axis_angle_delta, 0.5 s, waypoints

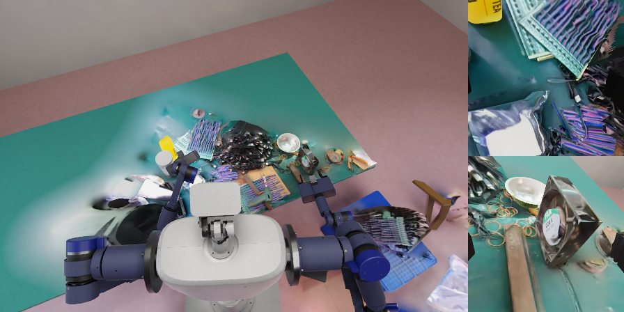R 443 -414 146, 93 2 -37, 12 -96 25, 82. L 549 189 166, 60 -1 -80, 38 -87 30, 82. Camera -158 -42 1349, 52 0 -85, -4 -100 -2

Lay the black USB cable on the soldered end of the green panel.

right position: 0.0 0.2 0.1; rotation: 0.99 0.04 0.13 0.1
left position: 6.4 -10.2 -9.5; rotation: -0.22 0.85 0.47 33.7
